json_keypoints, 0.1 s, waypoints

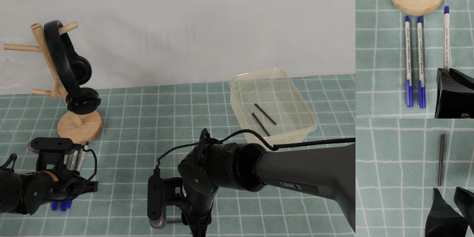R 234 26 45, -1 7 -100, 100 2 0, 24. L 314 282 45, 48 -3 -88, -9 -100 -1, 8. Camera 35 38 641, 60 2 -80, -1 -100 -4
{"right": {"points": [234.8, 17.8, 164.8, 212.0, 26.0, 45.2, 256.1, 26.8, 45.0]}, "left": {"points": [256.8, 286.3, 150.4, 313.3, 268.4, 45.1, 315.7, 296.1, 45.4]}}

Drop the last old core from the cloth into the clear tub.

{"right": {"points": [235.2, 17.8, 164.7, 211.9, 26.0, 45.3, 255.9, 27.1, 44.8]}, "left": {"points": [257.6, 291.7, 139.9, 316.1, 279.4, 35.4, 316.4, 299.4, 35.1]}}
